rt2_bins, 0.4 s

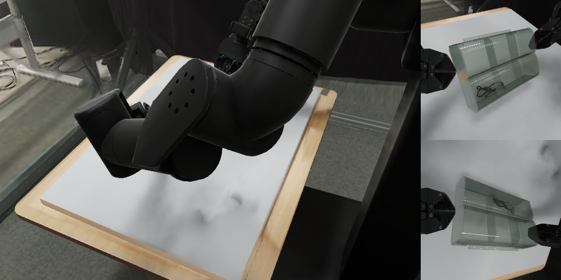R 330 -93 77, 21 58 -79, 96 5 29, 1. L 374 124 72, 16 -66 -74, -66 48 -57, 2. Camera -37 730 700, 31 -68 -66, -91 -41 0

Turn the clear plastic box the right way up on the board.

0 128 128 132 124 98 132 248 128 128 132 124 100 122 248
